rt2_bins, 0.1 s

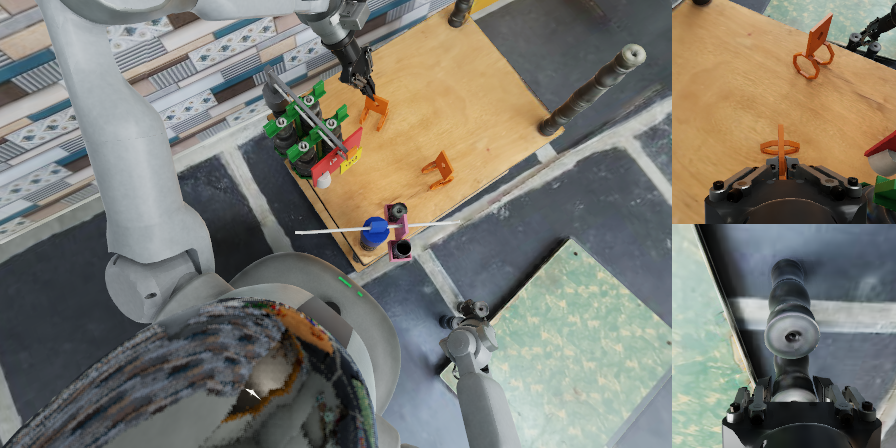R 399 -315 129, 48 -12 -87, 26 97 1, 47. L 539 258 482, 14 -48 -87, -96 -28 -1, 6. Camera 128 8 1257, 16 14 -98, 67 -75 0

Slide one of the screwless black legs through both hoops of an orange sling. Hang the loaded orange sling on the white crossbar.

0 133 131 147 136 132 130 251 127 124 147 128 128 128 255
